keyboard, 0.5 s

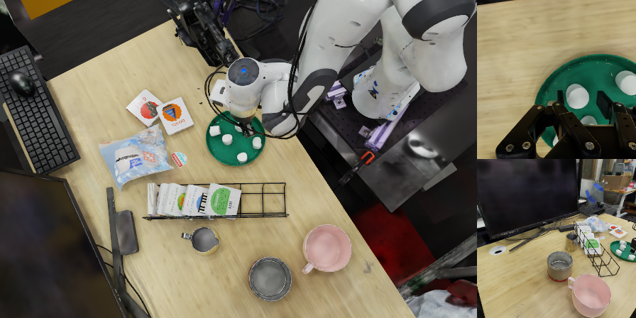R 9 1135 418, 0 100 0, 39 0 -92, 51. Camera 1168, 0 96 26, 100 0 0

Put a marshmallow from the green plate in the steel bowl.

> f1
